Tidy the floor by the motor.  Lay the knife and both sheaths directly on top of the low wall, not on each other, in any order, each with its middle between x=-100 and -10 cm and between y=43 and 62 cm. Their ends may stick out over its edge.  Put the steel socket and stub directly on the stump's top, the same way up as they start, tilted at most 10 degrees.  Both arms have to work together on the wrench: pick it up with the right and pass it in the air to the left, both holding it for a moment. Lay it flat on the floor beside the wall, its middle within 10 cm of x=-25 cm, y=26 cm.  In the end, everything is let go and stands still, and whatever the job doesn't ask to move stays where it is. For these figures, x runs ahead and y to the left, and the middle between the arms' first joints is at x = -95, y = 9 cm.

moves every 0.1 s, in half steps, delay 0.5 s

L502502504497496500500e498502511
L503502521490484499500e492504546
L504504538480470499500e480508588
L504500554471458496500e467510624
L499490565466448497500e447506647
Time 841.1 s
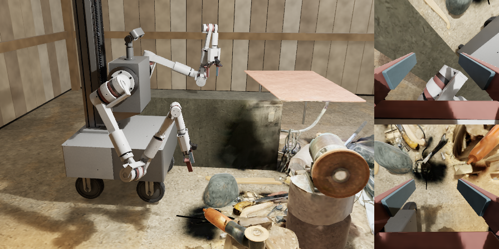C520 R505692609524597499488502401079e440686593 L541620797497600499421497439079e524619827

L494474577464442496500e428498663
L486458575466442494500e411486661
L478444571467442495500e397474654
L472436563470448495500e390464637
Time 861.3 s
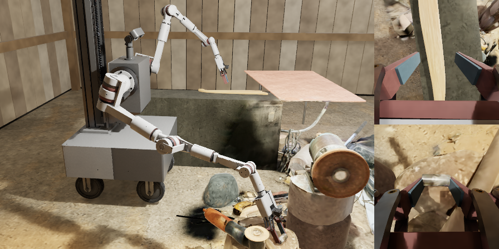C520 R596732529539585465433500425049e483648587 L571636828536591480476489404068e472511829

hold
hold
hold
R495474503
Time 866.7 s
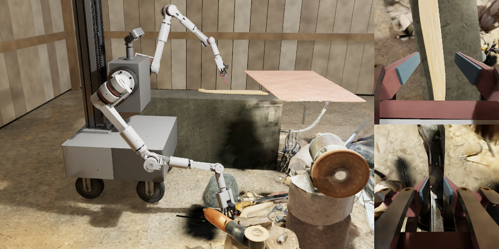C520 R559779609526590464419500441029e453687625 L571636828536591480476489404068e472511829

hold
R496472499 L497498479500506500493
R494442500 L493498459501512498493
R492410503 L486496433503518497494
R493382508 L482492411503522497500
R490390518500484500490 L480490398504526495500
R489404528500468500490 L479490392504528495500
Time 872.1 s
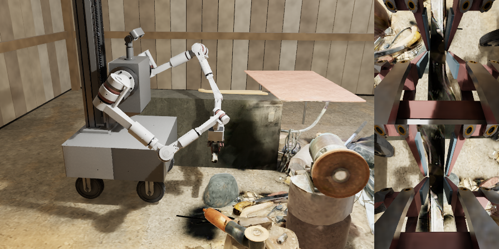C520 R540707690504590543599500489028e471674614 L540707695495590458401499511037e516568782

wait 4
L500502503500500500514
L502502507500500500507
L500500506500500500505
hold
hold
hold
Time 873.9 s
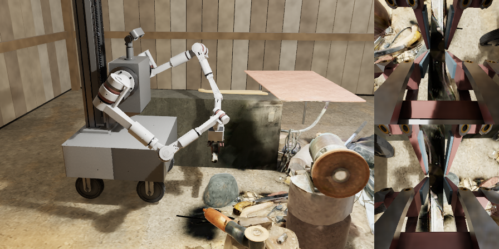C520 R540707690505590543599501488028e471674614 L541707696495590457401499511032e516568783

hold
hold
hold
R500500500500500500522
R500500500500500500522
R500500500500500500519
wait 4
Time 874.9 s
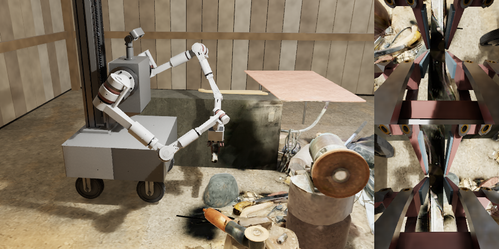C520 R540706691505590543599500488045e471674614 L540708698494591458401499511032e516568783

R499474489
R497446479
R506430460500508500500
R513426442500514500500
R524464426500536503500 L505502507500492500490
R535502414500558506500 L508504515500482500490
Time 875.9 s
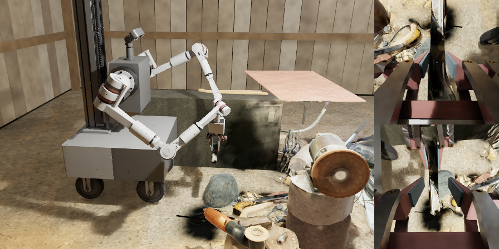C520 R544691676512590542595502468049e473671608 L541708698496591458400499507032e516568784

R531548461506560511500 L527510552500444500490
R527546475511558515500 L524510552500442500490
R525552487511558518500 L524508552500442500490
R526558494511558518500 L525508551500444500490
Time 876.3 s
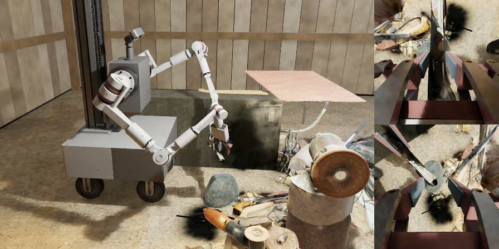C520 R552697659524591533572506431049e468674605 L545709705508591459403499478032e516565785

R528562498511558518500 L525510551502444501490
R527566502511560518500 L525510551502442501490
R527566505513558516500 L525510551500444500490
R527566505513558516500 L524510549500446500490
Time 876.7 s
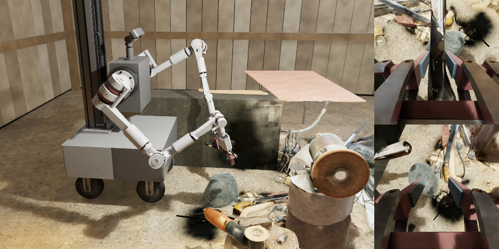C520 R559707653529592526532517407049e465678609 L551711716526591467423499436032e514562785

R525560505510554516500 L520508541500454500490
R523556504508548515500 L517506533501466498490
R517538504508534509500 L511504520501478498490
R510524503505522507500 L508502512501486498490
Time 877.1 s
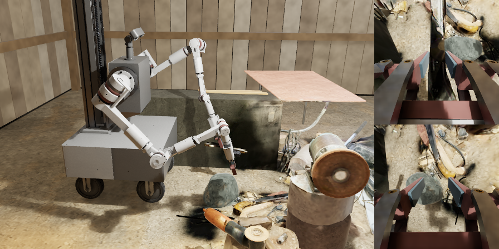C520 R565721652528594521484526405049e464679618 L557713727537591482458499409032e511561777

R504512501502510504500 L503500505502494501490e509504511
Le513504522
hold
hold
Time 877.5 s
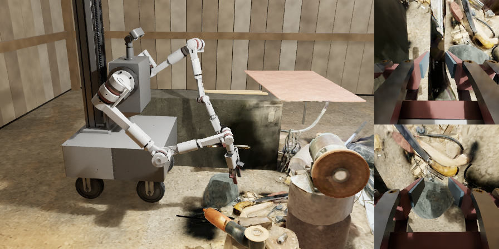C520 R569734653525595518448529419049e466679625 L560715734541591493485499401032e508561770

hold
hold
hold
hold
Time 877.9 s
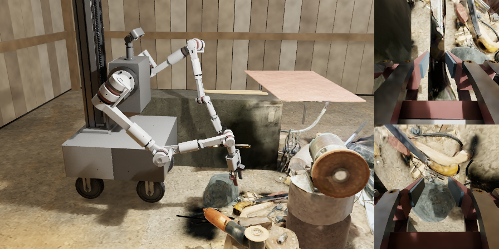C520 R570735653524595517444528422049e466678626 L561715735540591495488500401032e508561770

hold
L507510501e509512505
L521536500498498499490e519538503
L540570500497494500490e528572498
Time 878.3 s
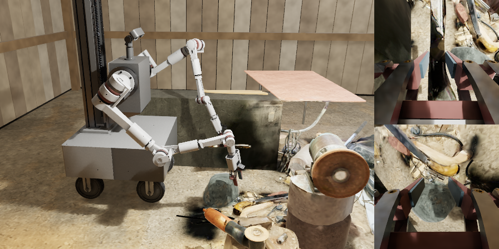C520 R570735653524595517444528422049e466678626 L561715735540591495489500401032e508562770

L548604502497494503490e535604496
L551630512e532628496
L548644518e525644495
L533656526e513654498
L520652525e500652500
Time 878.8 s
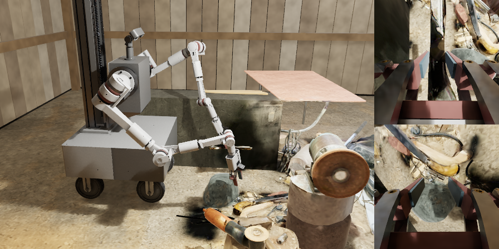C520 R570735653524595517444528422049e466678626 L568725734541591494490498400032e512574770

L505640522503502500490e489640501
L494620519503504500490e482620500
L485594514502504501490e480592501
L491552508e487554502
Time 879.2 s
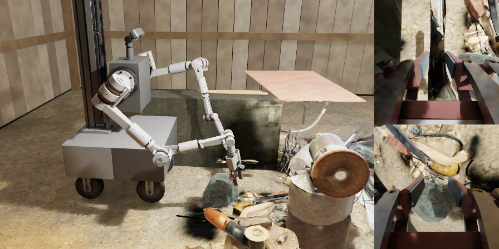C520 R570735653524595517444528422049e466678626 L578755738540591494492498400032e515601770

L495520503e494520500
hold
hold
hold
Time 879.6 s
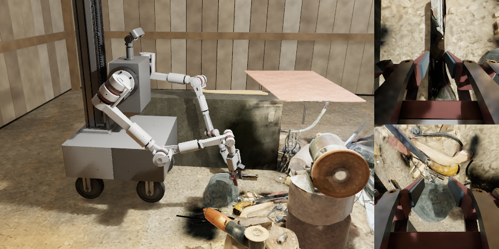C520 R570735653524595517444528422049e466678626 L577777742541591495489499401032e514622770

hold
L500500500501502498524
L500500500501500498524
L502500501500500500521
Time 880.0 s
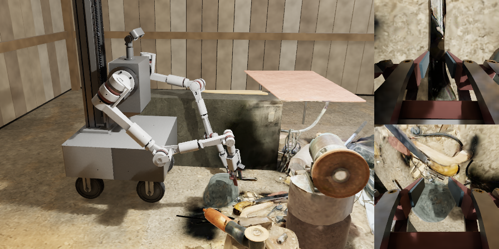C520 R570735653524595517444528422049e466678626 L577779742541591495489499401032e512626770

L500500500500502500505
hold
Le497500492
Le497500492
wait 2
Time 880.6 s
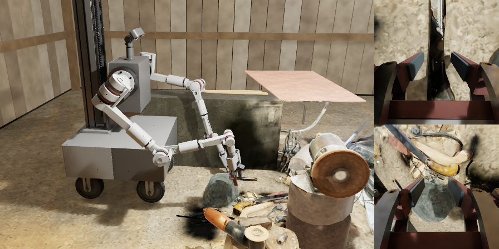C520 R570735653524595517444528422049e466678626 L578779742541591495488500401054e512626770

hold
hold
L503488500e499486489
L504452498500496500500e509450489
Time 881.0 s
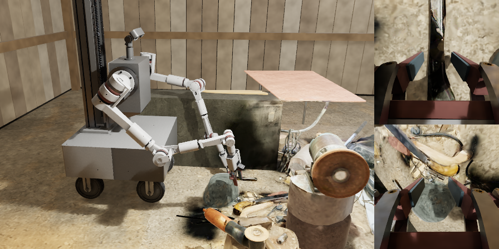C520 R570735653524595517444528422049e466678626 L578778742542591495489500401054e512626769

L504408495502494501500e520404499
L495374488e520370504
L483350477e513346506
L471342478e501342508
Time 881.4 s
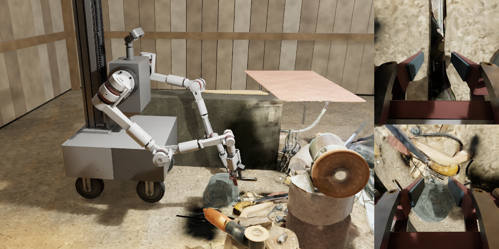C520 R570735653524595517444528422049e466678626 L578778742541591495489499401054e513622769

L467350477497504497500e488354511
L466380481498506499500e484384510
L478426489e486430507
L492470493e493474502
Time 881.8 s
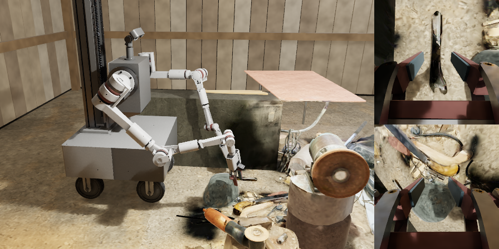C520 R570735653524595517444528422049e466678626 L576753740541591497491501400054e515601769

L498494499
hold
hold
hold
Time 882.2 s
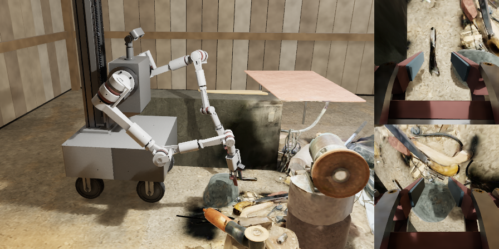C520 R570735653524595517444528422049e467678626 L569729736541591495489500401054e514578771

R506522518
R513542537
R516566558
R518584568
R513592561
R507550532e508494512 Le503502505
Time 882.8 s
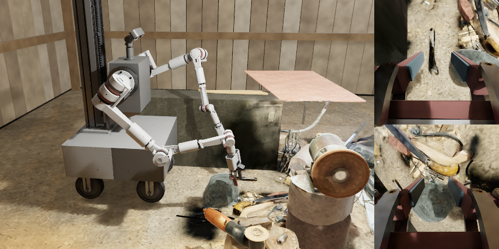C520 R571737654525595518444529422049e467678628 L568728735541591495489500401054e513575771

R503552527
R506540518e509492505 Le502502501
R498536514
R504550514
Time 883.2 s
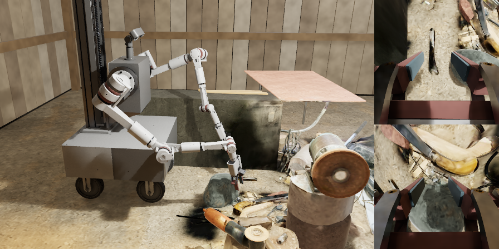C520 R575754667525595518444529422049e469676634 L568728735541591495489500401054e514575771

R501532508
R497506503
hold
hold
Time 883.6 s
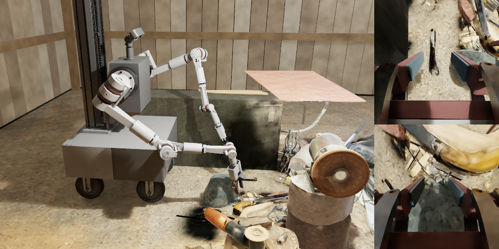C520 R576763670525595518444529422049e471674636 L569728736541591496489500401054e514575772

hold
hold
R502506501497488497500
R503514503494474495500
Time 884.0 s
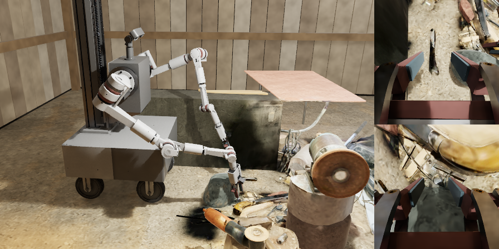C520 R576767672525595518444529422049e473673637 L569728736541591495489500401054e514575772

R502522504492468493500
R503524505490468494500
R502532510494482498500
R502538513
R501528508
R499514504
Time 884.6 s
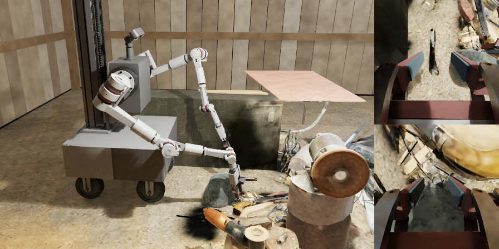C520 R576770672525595518459527413049e474672637 L569728736541591495489500401054e514575772

R500504503
hold
hold
hold
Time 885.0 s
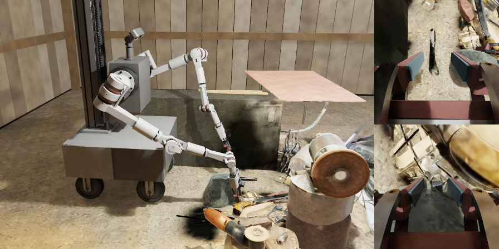C520 R576777674524595517467525409049e477669639 L569728736541591495489500401054e514575772

R500500500500500500460
R500500500500500500460
R500500500500500500464
R500500500500500500474
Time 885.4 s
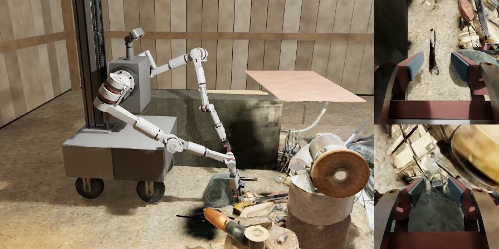C520 R577777674524595517467525409049e478668640 L569728736541591495489500401054e514575772

R500500500500500500474
R500500500500500500474
hold
hold
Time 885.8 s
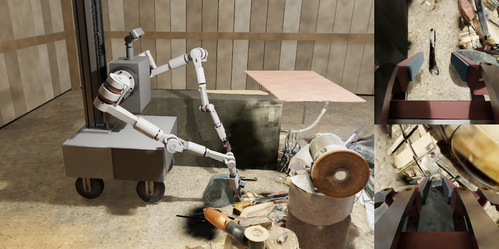C520 R577777674524595518467525409027e477668640 L569728736541591495489500401054e514575772

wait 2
R498474493 L497476500500498500500
R497450485 L494448500500496500500
R497420476 L490414502500492500500e478426513
R494398471 L489388504500488503500e477410536
R493392457500504497490 L486374501499486504500
R492388448 L486368498497486503500
R489400430500518500490 L486368498497486503500e486428583
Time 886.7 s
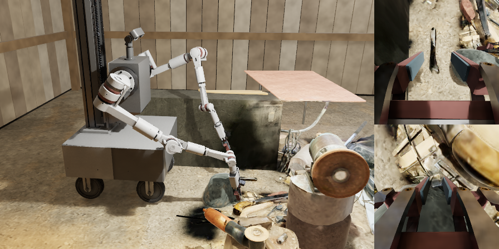C520 R577768673525595518468525409027e474672637 L567721737541591497492500400054e511567773

R488408419500532500490 L487368502499486504500e487438586
R488414413500530497490 L486370501496486505500
R487416407501528498490 L487370500496486505500
R485428398500528500490 L490366502499486504500
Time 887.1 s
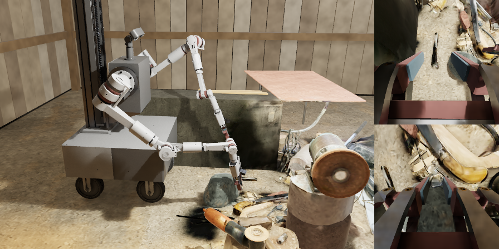C520 R575747665525595517466525409027e470676630 L564698737538592501500501400054e507552780

R488440392498528499490 L495368503497486503500
R486454385498534499490 L495368503497486500500
R485468379500540500490 L496368505499488502500
R485482376500536500490 L502366507499488502500
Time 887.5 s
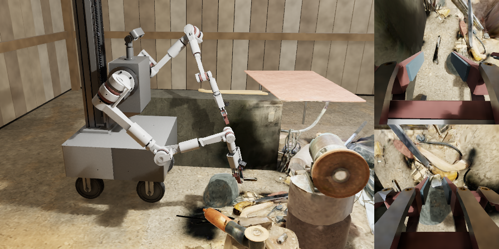C520 R572728646528595512446526420027e467678622 L560670739534594504511501401054e502538795

R488490376500534500490 L502370510497486500500
R485494373500534500490 L501376508497488500500
R485492373500532500490 L502382507499488502500
R485494373500534500490 L503410505500490500500
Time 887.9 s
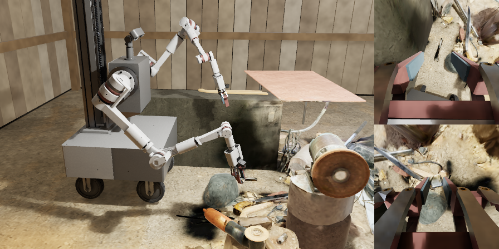C520 R569718622531595504427526436027e465678612 L559642741531595508521501402054e495529803

R486494375500534500490 L505436504498492499500
R487504386500532500490 L502468501e500500503
R487518396500532500490 L501492498e506504505
R489538427500518500490
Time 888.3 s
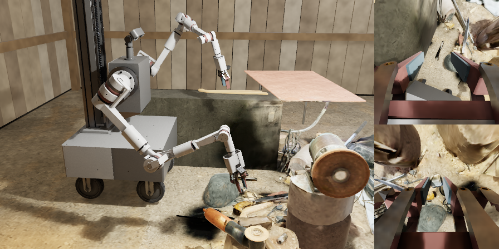C520 R566716595531595496414526456027e463677603 L559615743529595510531501405054e489523807

R494554455
R495554475
R493552486
R497534495
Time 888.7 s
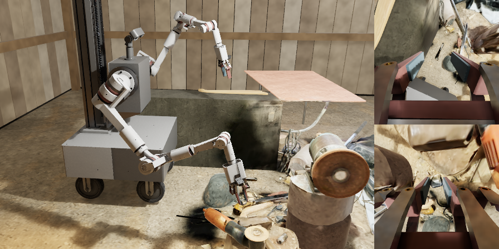C520 R563718568529595488405526481027e460676595 L559607743529595510534500406054e487522807

R497520497
R498510499
hold
hold
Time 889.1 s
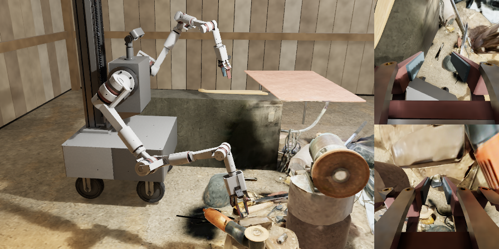C520 R562729563528595488405526482027e458676593 L559607743529595510534500406054e487522807

hold
R500500500500500500522
R500500500500500500522
R500500500500500500519
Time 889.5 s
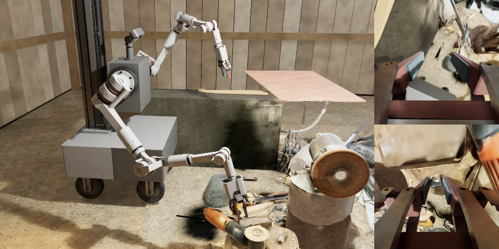C520 R562731562528595488405526482027e457677593 L559607743529595510534500406054e487522807

hold
hold
hold
hold
hold
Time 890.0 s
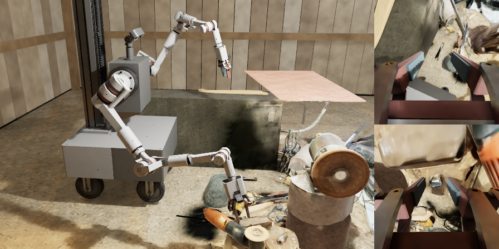C520 R562731562528595488405526482047e457677593 L559607743529595510534500406054e487522807

hold
R500474503
R500446506
R505418515
R508396528
R512430569
R516470607
R516498622
